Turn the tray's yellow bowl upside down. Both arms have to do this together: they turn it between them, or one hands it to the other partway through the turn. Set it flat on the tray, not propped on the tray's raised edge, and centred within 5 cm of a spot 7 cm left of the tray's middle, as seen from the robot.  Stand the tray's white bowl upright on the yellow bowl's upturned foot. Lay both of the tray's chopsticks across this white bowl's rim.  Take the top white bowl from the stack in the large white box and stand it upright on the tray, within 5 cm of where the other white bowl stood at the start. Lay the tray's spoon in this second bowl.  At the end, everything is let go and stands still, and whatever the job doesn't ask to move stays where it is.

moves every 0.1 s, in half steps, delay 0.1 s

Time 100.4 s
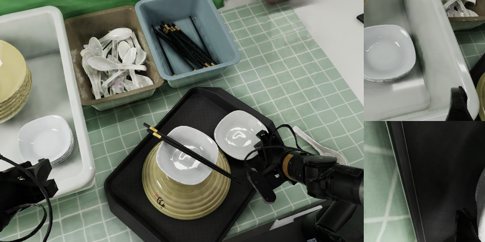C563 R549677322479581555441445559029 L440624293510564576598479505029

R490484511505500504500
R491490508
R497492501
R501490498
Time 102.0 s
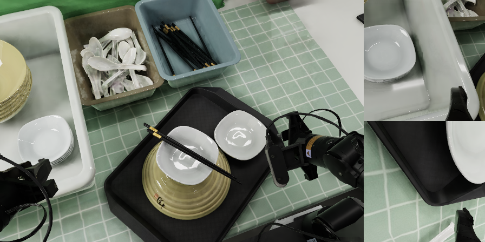C563 R562663323491587548473452583029 L440624293510564576598479505029

R541504509477540511500
R540504511477540511500
R540504511477540511500
R540504511479540512500
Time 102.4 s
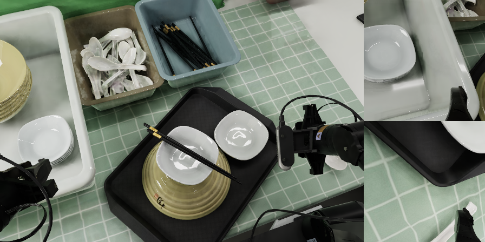C563 R568664325495592540493460592029 L440624293510564576598479505029

R539506509479540512500
R539506509479540512500
R541504509479542512500
R540504511479542512500
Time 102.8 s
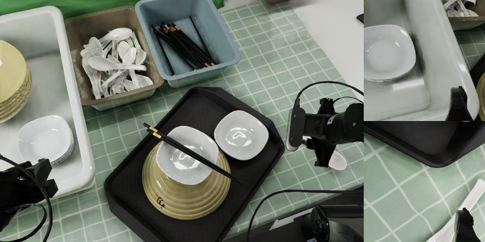C563 R577665327498596528519473594029 L440624293510564576598479505029

R540504511477544511500
R540504511477544513500
R537504508479542512500
R532504506482538511500
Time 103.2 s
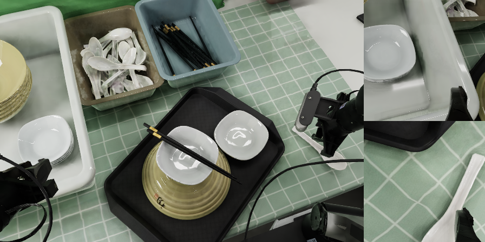C563 R584665330499599517543486589029 L440624293510564576598479505029

R526504504484532510500
R522504505487526508500
R518504504489522507500
R516502503491520508500
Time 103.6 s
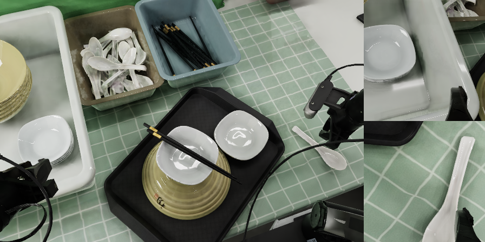C563 R589666330497600509556494583029 L440624293510564576598479505029

R514502503491518508500
R512502502492518506500
R509502503494516506500
R506502500494512504500
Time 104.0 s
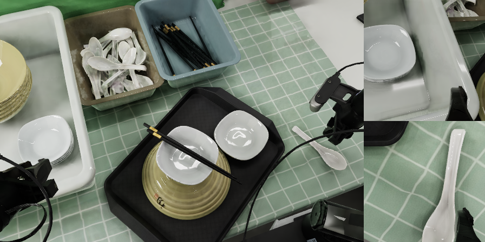C563 R591666331496600506563498578029 L440624293510564576598479505029

R503502499497506503500
hold
hold
hold
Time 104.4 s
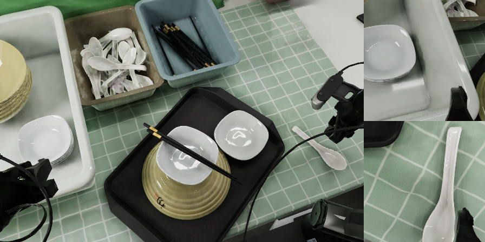C563 R592666331495600505565499576029 L440624293510564576598479505029

R497512497497504501500
R494520494494504498500
R491544489492504493500
R489560484491504491500
R494556487495502490500
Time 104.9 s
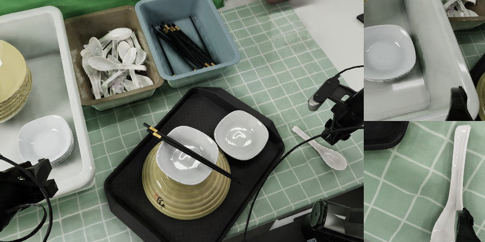C563 R590671329496600500567503574029 L440624293510564576598479505029

R498548493497502491500
R499542497498500493500
R501540498
R499534497
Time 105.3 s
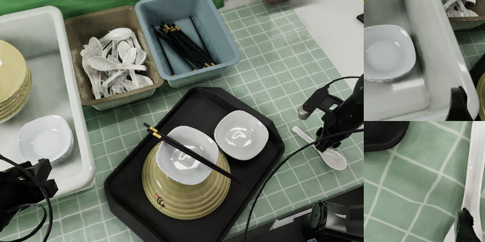C563 R589678328499600497569503573029 L440624293510564576598479505029

R499528497499498496500
R499524497
R501522498
R502522501
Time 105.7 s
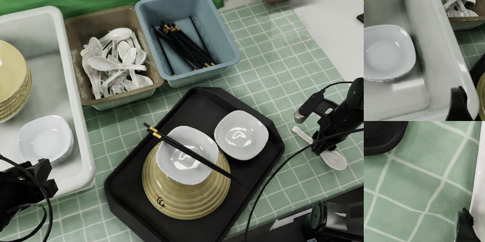C563 R589682327500600496569502573029 L440624293510564576598479505029

R500522500
R500520500
R501514498
R501508498
